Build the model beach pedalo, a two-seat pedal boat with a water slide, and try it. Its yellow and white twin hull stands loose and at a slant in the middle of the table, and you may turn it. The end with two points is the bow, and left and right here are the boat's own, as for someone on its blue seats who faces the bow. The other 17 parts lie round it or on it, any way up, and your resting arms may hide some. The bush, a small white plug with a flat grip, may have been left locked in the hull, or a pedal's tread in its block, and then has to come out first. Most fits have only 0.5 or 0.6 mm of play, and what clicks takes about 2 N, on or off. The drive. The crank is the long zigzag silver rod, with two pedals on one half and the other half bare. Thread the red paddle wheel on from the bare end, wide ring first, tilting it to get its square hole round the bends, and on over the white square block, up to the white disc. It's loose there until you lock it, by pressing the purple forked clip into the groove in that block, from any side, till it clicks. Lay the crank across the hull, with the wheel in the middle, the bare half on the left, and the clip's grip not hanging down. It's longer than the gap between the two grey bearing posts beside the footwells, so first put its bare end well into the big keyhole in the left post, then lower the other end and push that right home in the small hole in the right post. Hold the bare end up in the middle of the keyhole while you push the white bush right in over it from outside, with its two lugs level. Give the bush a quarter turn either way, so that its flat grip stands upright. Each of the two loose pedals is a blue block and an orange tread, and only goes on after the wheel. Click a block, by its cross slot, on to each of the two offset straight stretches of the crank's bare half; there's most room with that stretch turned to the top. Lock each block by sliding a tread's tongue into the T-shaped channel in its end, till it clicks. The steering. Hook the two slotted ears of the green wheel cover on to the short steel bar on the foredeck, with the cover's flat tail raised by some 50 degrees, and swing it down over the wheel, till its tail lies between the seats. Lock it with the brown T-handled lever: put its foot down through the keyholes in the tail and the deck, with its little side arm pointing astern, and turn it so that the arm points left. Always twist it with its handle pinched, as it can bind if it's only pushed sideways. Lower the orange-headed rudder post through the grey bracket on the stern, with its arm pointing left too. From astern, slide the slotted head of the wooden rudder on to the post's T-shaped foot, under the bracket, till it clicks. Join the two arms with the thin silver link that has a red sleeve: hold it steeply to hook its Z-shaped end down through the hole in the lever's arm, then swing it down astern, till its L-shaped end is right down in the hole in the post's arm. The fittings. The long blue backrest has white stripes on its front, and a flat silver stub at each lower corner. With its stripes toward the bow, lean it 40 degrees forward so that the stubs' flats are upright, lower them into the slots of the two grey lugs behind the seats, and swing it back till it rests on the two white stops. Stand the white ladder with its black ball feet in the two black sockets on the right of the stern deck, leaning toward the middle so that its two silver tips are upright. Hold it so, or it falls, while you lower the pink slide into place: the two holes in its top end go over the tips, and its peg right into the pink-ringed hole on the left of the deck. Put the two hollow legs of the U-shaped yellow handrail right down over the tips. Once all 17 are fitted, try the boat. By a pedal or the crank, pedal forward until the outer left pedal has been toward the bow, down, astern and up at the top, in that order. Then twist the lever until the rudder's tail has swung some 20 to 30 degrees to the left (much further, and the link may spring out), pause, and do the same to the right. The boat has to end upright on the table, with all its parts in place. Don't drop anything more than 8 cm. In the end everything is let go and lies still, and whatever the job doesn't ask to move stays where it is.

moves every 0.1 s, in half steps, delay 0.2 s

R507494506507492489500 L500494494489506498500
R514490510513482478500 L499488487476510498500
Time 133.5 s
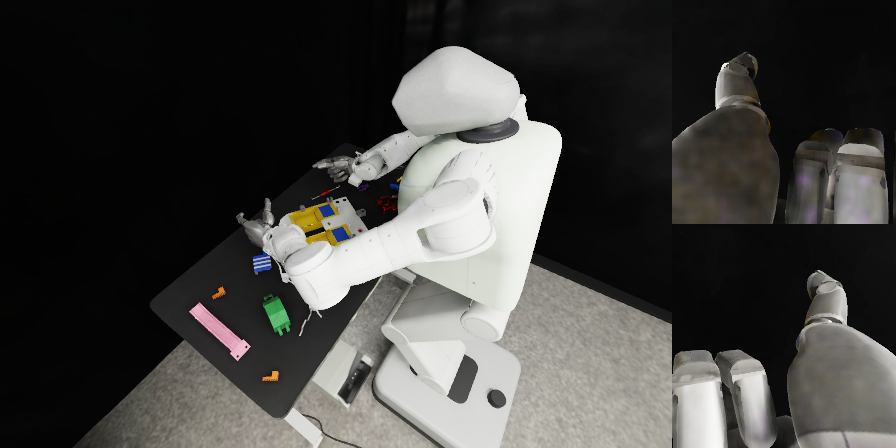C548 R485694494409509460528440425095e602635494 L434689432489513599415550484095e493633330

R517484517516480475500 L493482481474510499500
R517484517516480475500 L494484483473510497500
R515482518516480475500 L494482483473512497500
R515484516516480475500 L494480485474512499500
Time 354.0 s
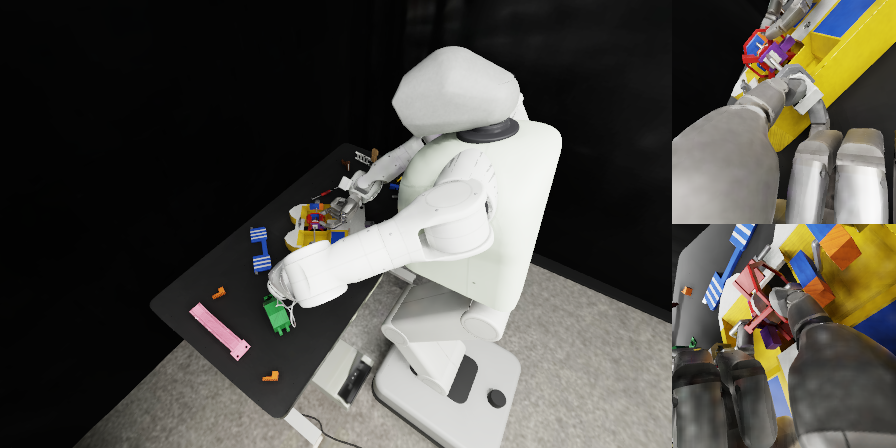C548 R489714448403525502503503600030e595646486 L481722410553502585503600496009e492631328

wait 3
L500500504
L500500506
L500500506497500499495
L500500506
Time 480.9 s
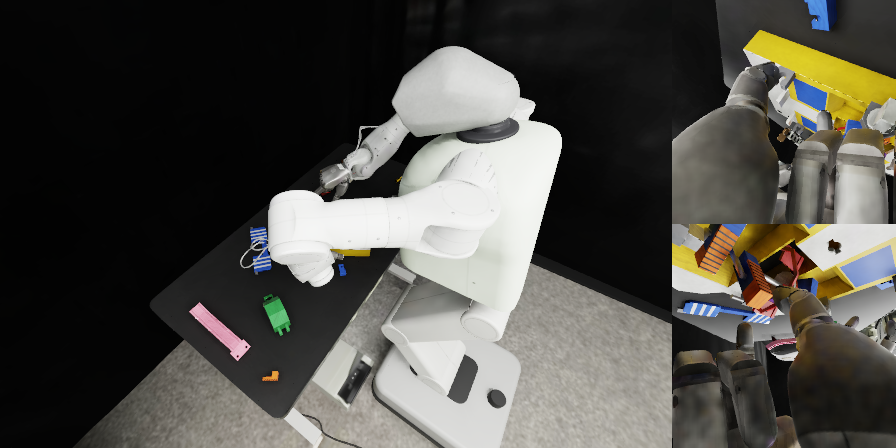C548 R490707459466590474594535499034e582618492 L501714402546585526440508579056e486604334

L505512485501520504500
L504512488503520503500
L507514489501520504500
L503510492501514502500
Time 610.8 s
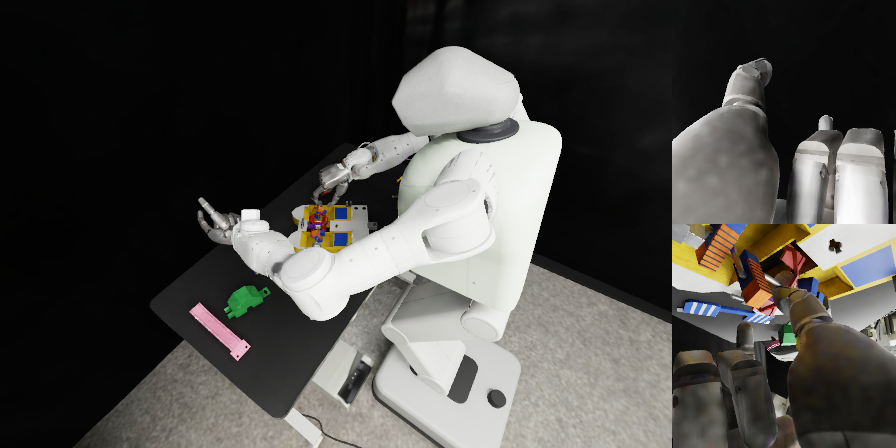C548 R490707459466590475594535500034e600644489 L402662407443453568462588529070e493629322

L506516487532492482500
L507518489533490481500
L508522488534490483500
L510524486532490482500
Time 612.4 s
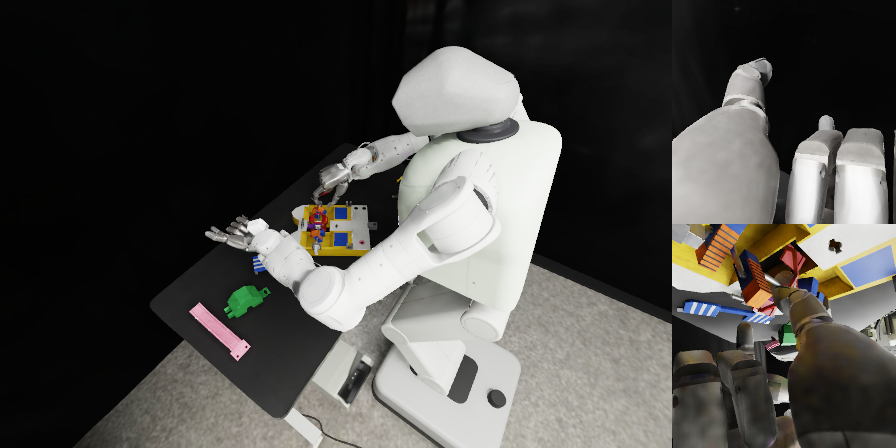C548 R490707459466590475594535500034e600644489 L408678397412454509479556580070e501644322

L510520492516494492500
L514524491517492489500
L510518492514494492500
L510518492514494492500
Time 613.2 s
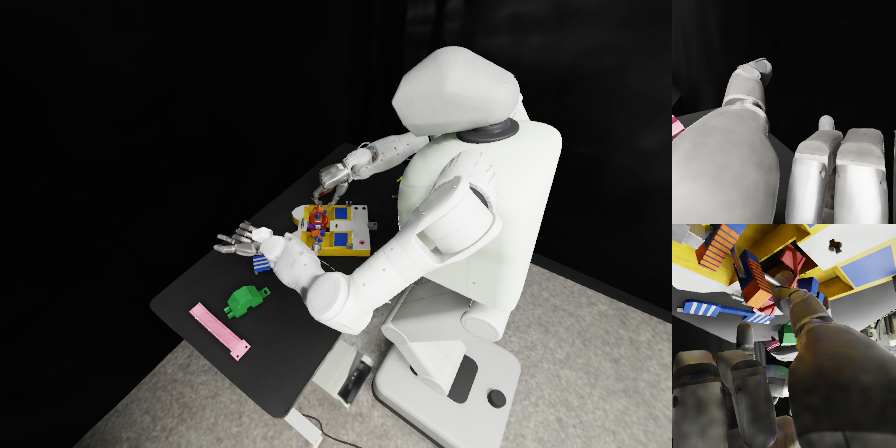C548 R490707459466590475594535500034e600644489 L412685393407464493478541588070e505649321

L514522492514494491500
L514522491514494491500
L513522489514492492500
L511516494511494494500
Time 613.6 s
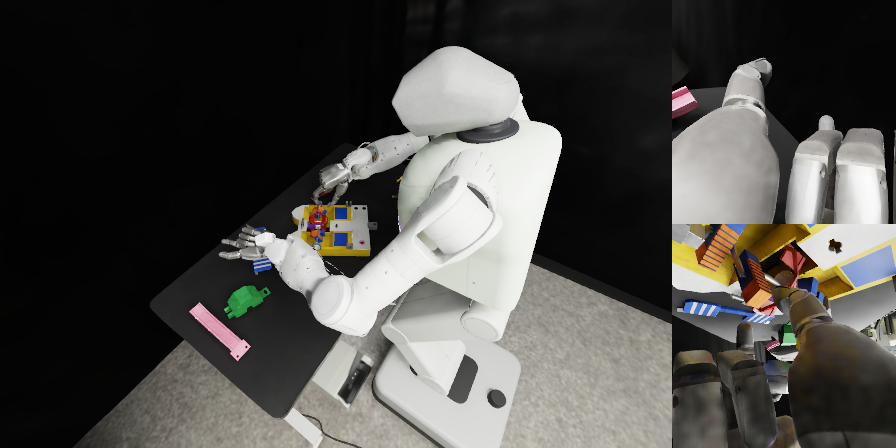C548 R490707459466590475594535500034e600644489 L415690391405472484475532591070e508651321

L511516494509494495500
L514520491512494493500
L515522490514492492500
L515522490512492493500
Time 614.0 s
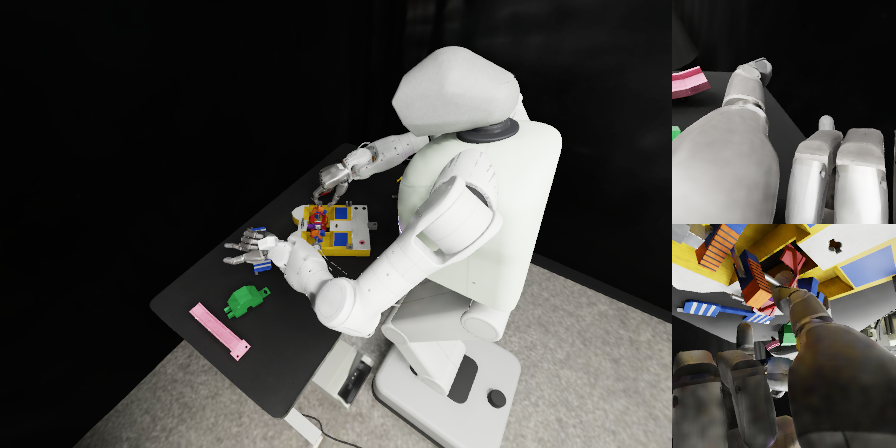C548 R490707459466590475594535500034e600644489 L417694389405479477472526593070e510654321

L512520493511494494500
L512518491510494492500
L515520490510492492500
L517522489511492494500
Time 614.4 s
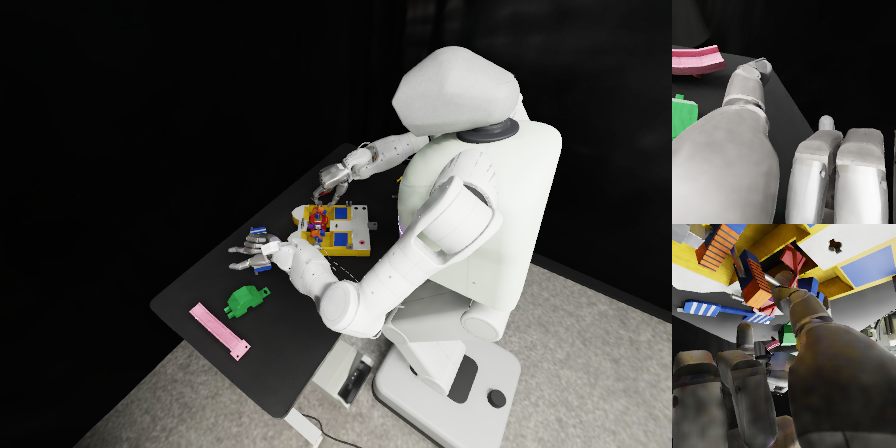C548 R490707459466590475594535500034e600644489 L420698387406486470468519593070e512656321

L515522490511492494500
L515522490511492494500
L511514494507496495500
L511514494507496495500
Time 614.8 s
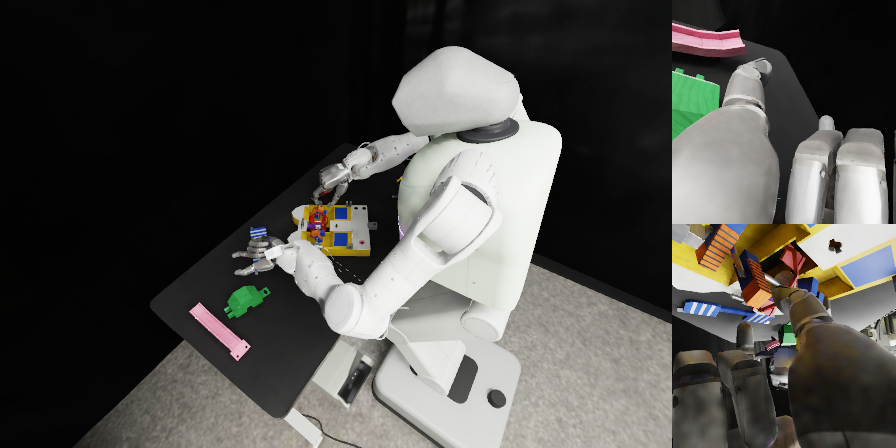C548 R490707459466590475594535500034e600644489 L423702384407492464464515592070e514657321

L514516492509494495500
L518520491510492492500
L517520489510492492500
L518522491509492495500
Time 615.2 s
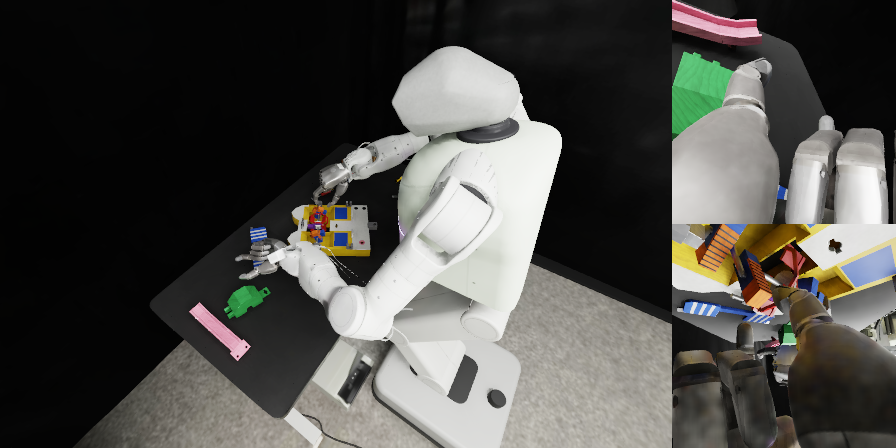C548 R490707459466590475594535500034e600644489 L426706382409499459460510591070e517659320

L514520492507492495500
L516518492509494495500
L518518491509494495500
L521520492506492493500
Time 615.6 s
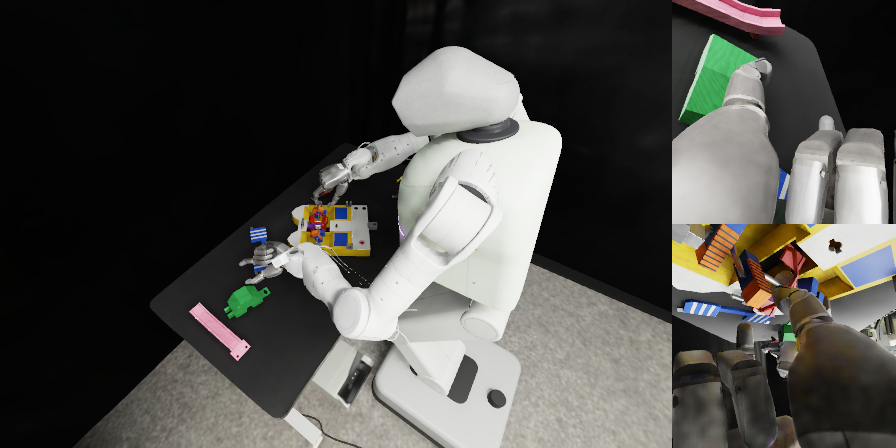C548 R490707459466590475594535500034e600644489 L429710381411505455455507589070e519661320

L519520493506492493500
L519520493509492495500
L516518492507494495500
L515516494505494496500
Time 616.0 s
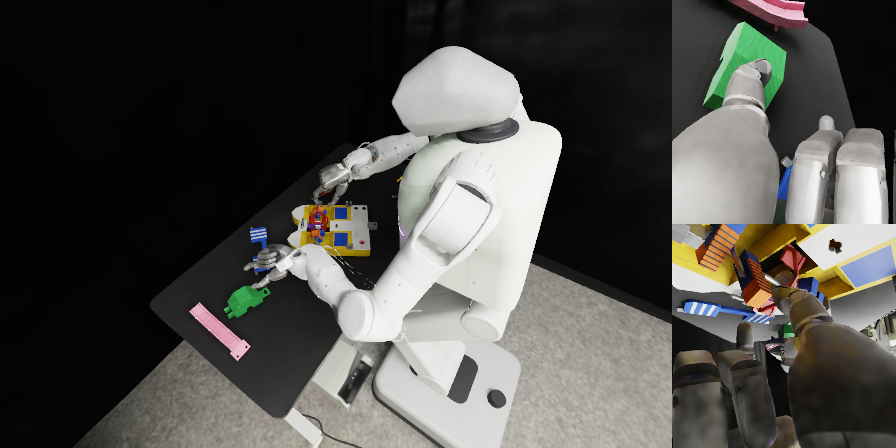C548 R490707459466590475594535500034e600644489 L433714379414511451451504587070e522662320

L509508496
L509508496503498497500
L511510496505496496500
L511512496505496496500
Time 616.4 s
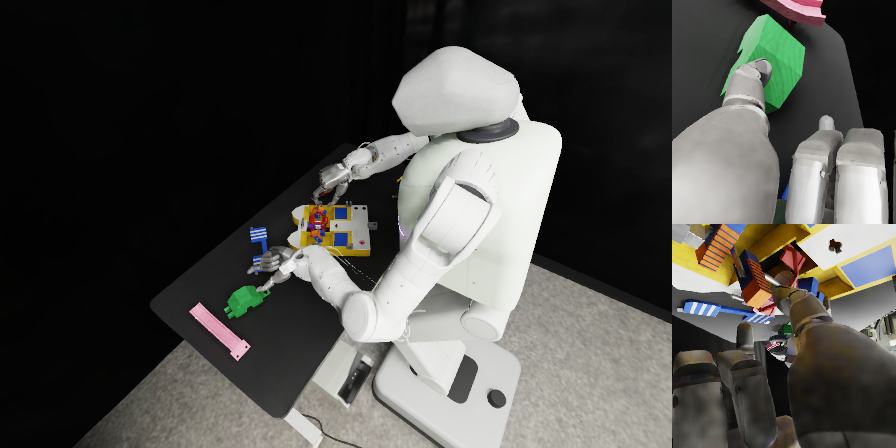C548 R490707459466590475594535500034e600644489 L435717377416516448448503585070e524664320

L509510496503496497500
L509508496503496497500
L509508496
L507508497504498499500
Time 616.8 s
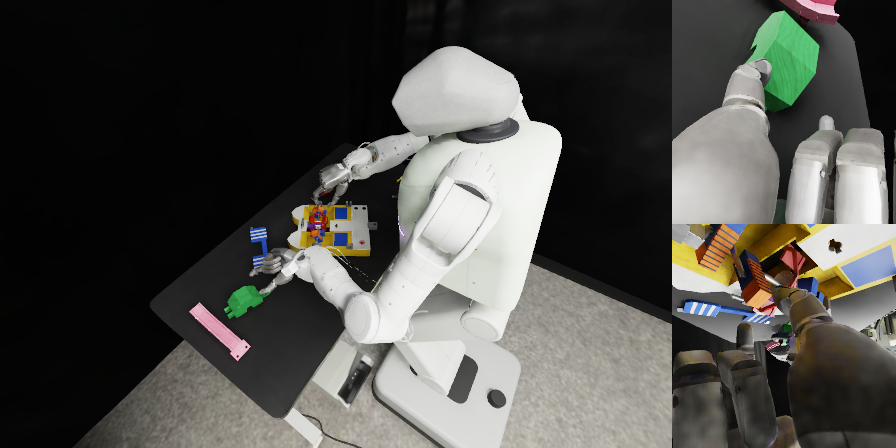C548 R490707459466590475594535500034e600644489 L437719376418519446445502584070e525664320

L506508498504496499500
L506506498
L506506498501498497500
L506506498
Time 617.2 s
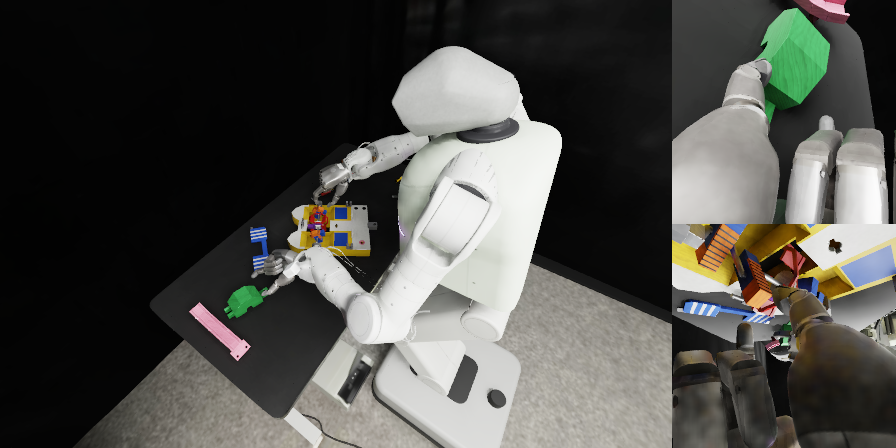C548 R490707459466590475594535500034e600644489 L439720376419521445444501583070e527665320

L506504498502498499500e514508503
L506504498504498499500e515508505
L506506500
L504506500501498497500
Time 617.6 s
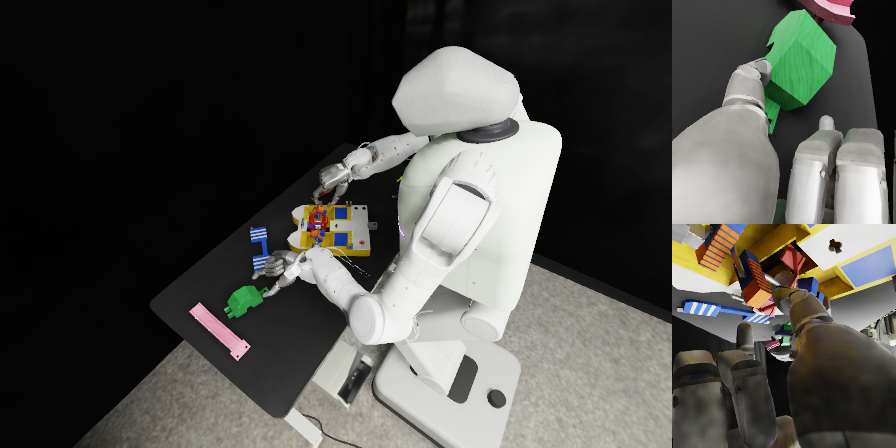C548 R490707459466590475594535500034e600644489 L440721375420523444442500582070e528666320

L504506500
L506504498502498499500
L506504498
L504504499502498499500
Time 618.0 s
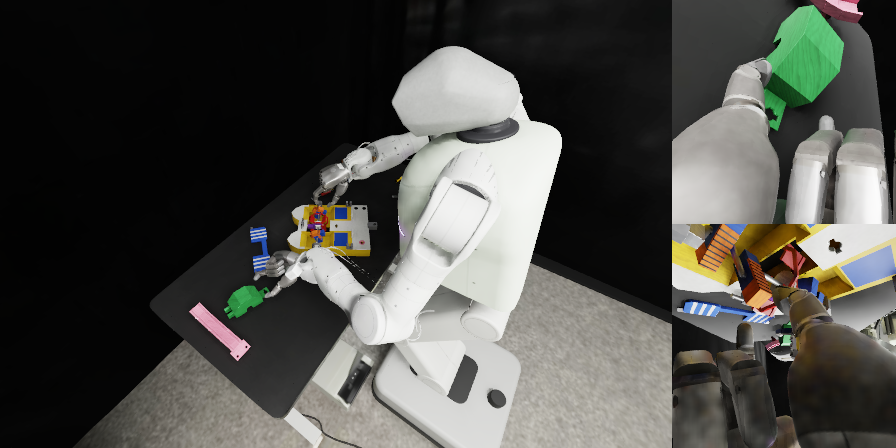C548 R490707459466590475594535500034e600644489 L441722375421524443441500581070e529666321

L504506499503498497500
L504504499
hold
hold
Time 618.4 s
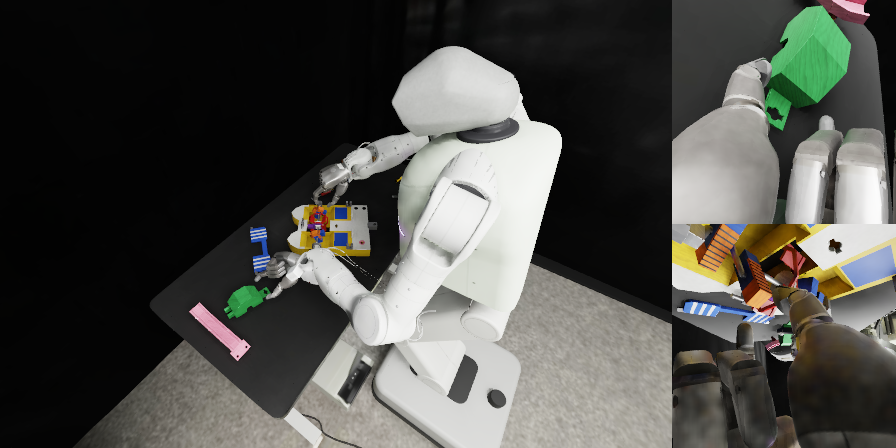C548 R490707459466590475594535500034e600644489 L441723375422526443440500580070e530667321

hold
hold
L492502497498498501489
L487504494498498501489
L487502494500498500495
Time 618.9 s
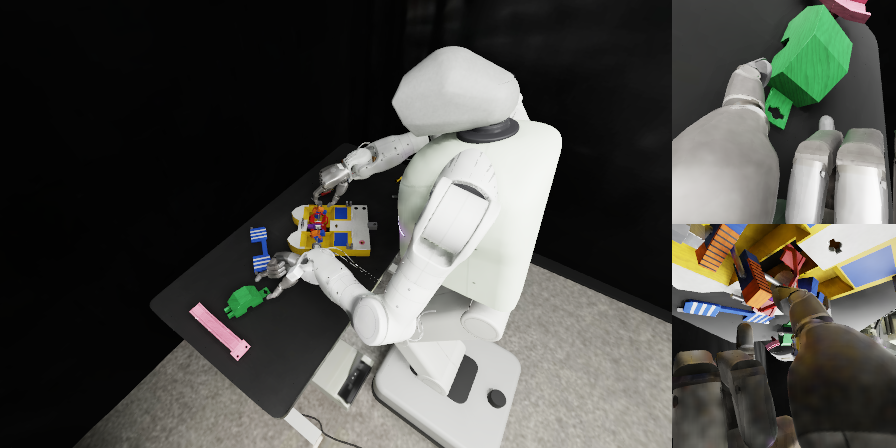C548 R490707459466590475594535500034e600644489 L441724374423526442440500580067e530667321

L489502493
L489504493501498502500
L490504495
L490502497
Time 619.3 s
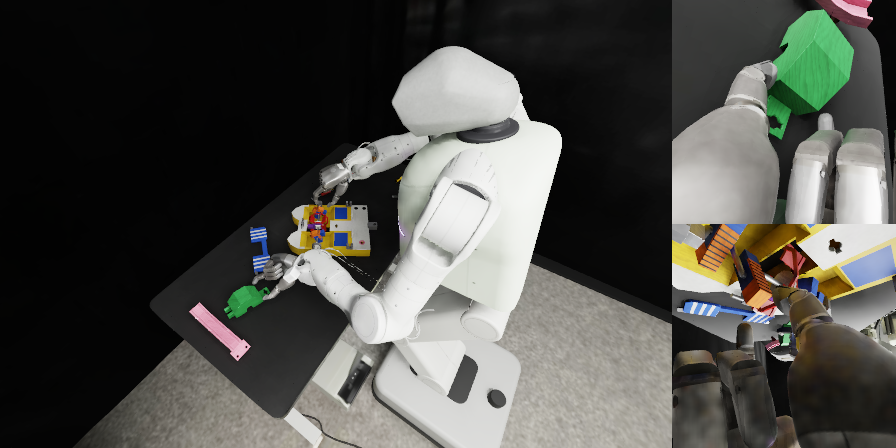C548 R490707459466590475594535500034e600644489 L439724373423526441439500579061e529667322

L490500497498498501500
L492502497
L495502498
L495502498
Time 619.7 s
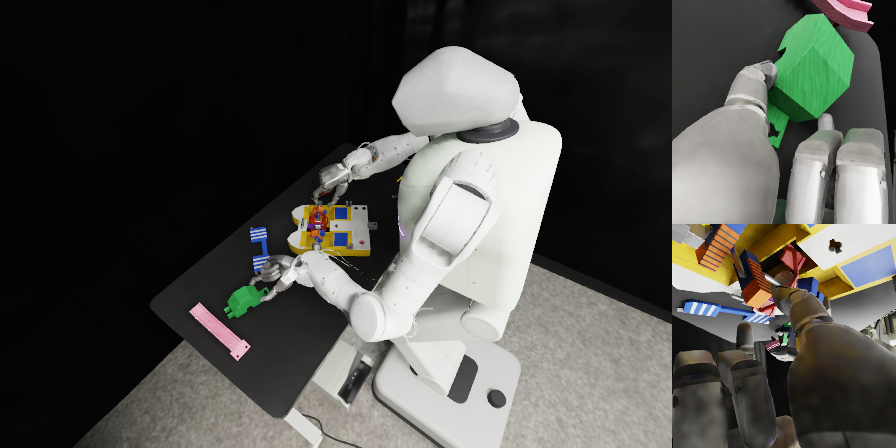C548 R490707459466590475594535500034e600644489 L437725372424525440438500578061e529667323

L495500498e507506508
L495500498e508506505
L497504497
L494502496
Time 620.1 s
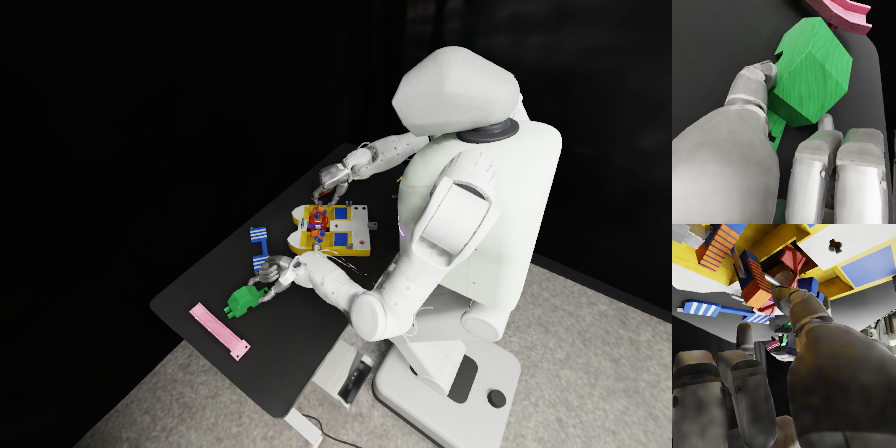C548 R490707459466590475594535500034e600644489 L436725371424524440438500578061e529667324

L495500498
L494500496
L494502496
L494502496
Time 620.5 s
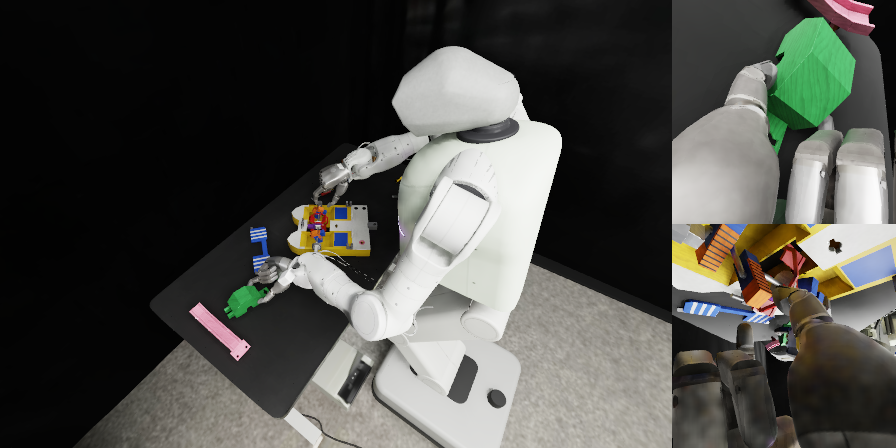C548 R490707459466590475594535500034e600644489 L435726370424525440438500578061e529667324

L495500498
L497500499
hold
hold
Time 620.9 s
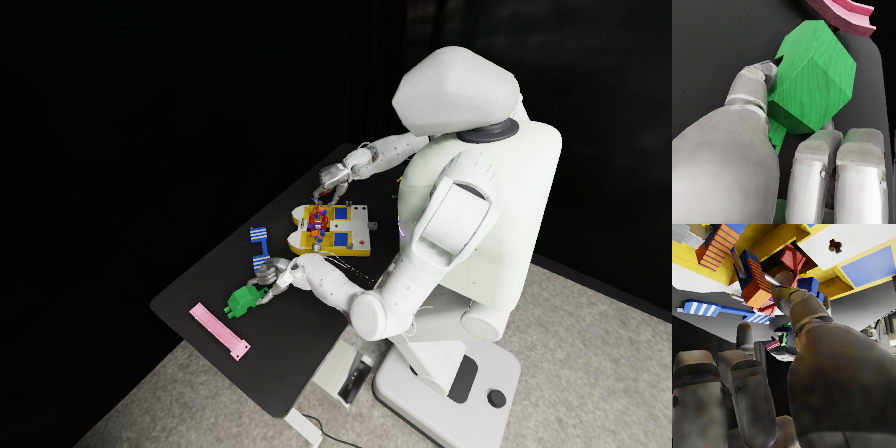C548 R490707459466590475594535500034e600644489 L434726370424525440438500578061e529667324

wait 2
L500500500500498500475
L500500500500498500475
L500500500500500500489
L499500498500500500489
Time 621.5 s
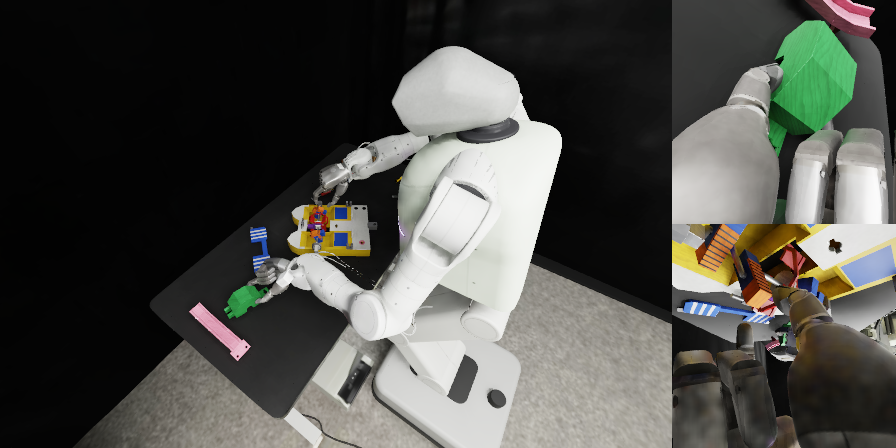C548 R490707459466590475594535500034e600644489 L434726370424525440438500578051e529667324

L500500500500500500489
L500496500
L500492500
L499486498
L499482498
L499478498
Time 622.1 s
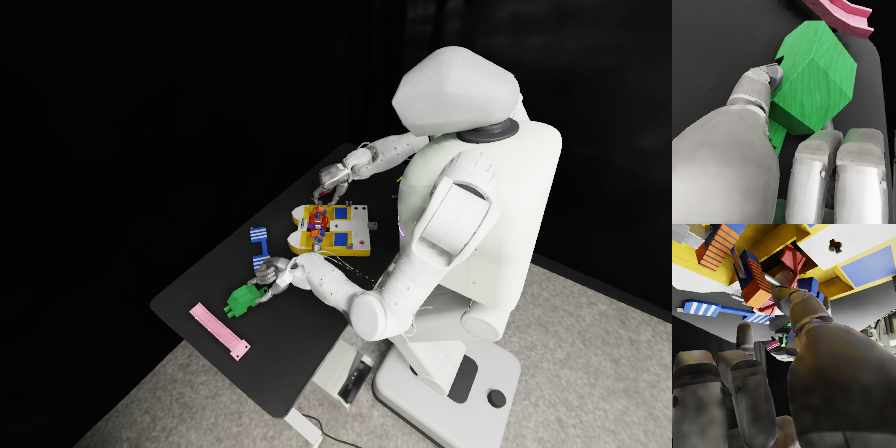C548 R490707459466590475594535500034e600644489 L434725370424525440438500578051e528667323

L499474498
L499484498
L499496498
hold
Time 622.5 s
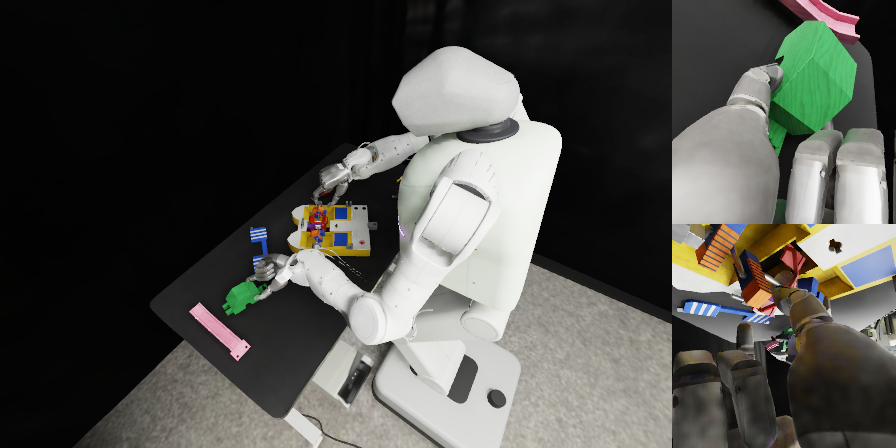C548 R490707459466590475594535500034e600644489 L434720370424525440438500578051e528666321

hold
R498498501492506495540 L494490496491504505490
R497498503483510489540 L489480493482510509490
R497498503482508487540 L486476492480510510490
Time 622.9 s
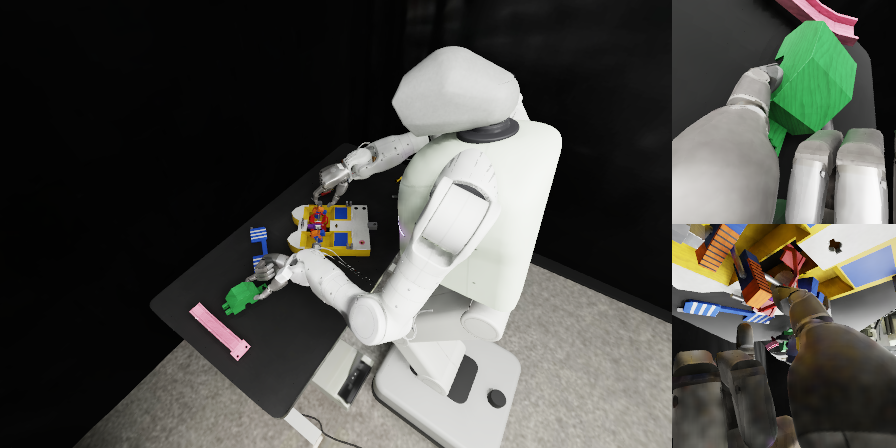C548 R490707460467590473594534498053e600644489 L433719369423522440439501579051e527665320

R496498501482508487523 L486476492479510512490
R496496501481510488511 L487476494479512512490
R499496503481510488500 L489478493480510510490
R499498503481510488500 L489474498481510512490
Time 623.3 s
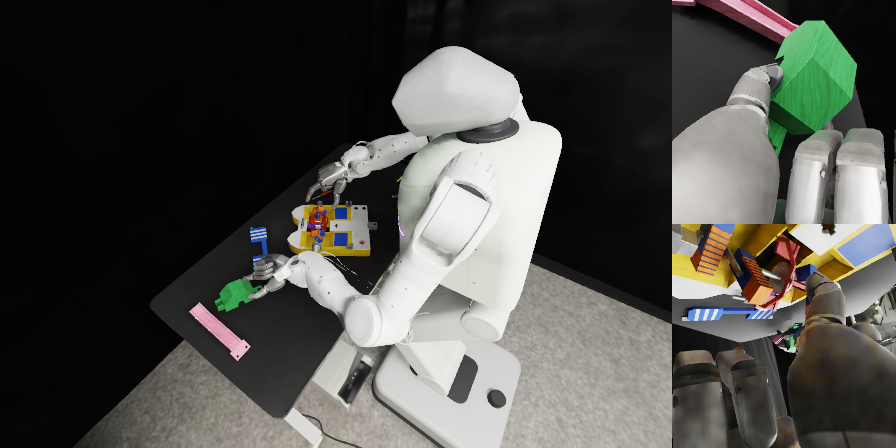C548 R489706460472589464596525488091e599645488 L431715368418508444444508583051e525663318

R496498501481510488500 L490472502480512514490
R496498501482508487500 L491474504481510512490
R496496501482508487500e490494502 L493476505481510512490
R497496503481510488500e490494502 L494474507482512513490
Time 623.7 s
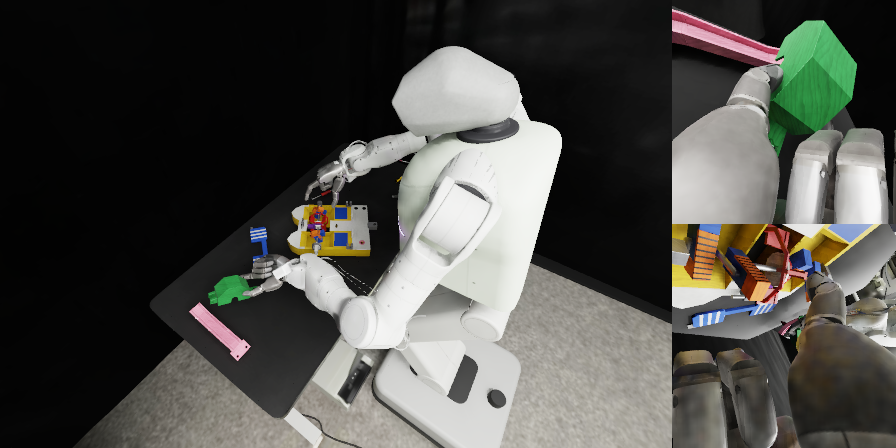C548 R489706461478585452597512477092e598645487 L429709368413491451451517585051e522661315

R497496503481510488500 L494474507482510513490
R497498503481508488500 L493474509482510513490
R497498503483508489500 L495474510482512513490
R496496501483510489500 L495474508482510513490
